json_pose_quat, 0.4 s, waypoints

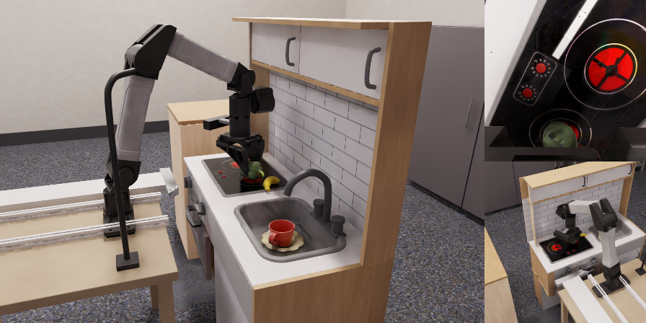R 356 24 92, 0 -1 -100, 87 49 0, 40. Camera 27 -908 491, 29 89 -36, 95 -31 0
{"arm": {"position": [0.356, 0.024, 0.092], "rotation": [0.001, 0.505, 0.863, -0.004], "gripper": 0.040}}

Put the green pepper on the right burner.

{"arm": {"position": [0.356, 0.024, 0.090], "rotation": [-0.007, 0.504, 0.864, -0.008], "gripper": 0.062}}
